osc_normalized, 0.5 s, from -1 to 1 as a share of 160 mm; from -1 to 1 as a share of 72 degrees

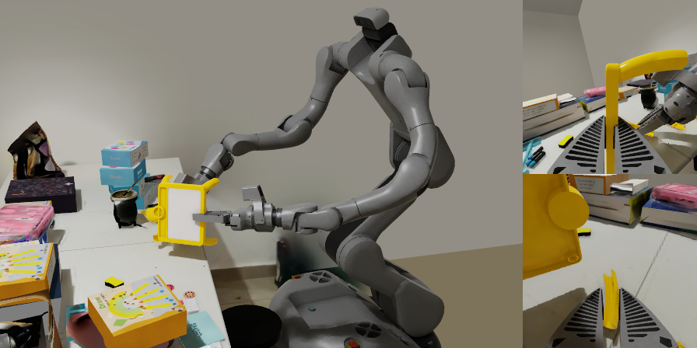R 722 -33 34, 69 35 -64, 45 -89 -1, 28. L 641 111 153, 83 -54 -9, -55 -81 -20, 13. Base. Camera 1019 1694 881, -32 -88 -34, -94 35 0

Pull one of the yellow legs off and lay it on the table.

[0.072, 0.002, -0.087, -0.002, 0.008, -0.016, 0.80, 0.328, -0.149, 0.023, 0.017, 0.038, 0.080, 1.00, 0.000, 0.000, 0.000]
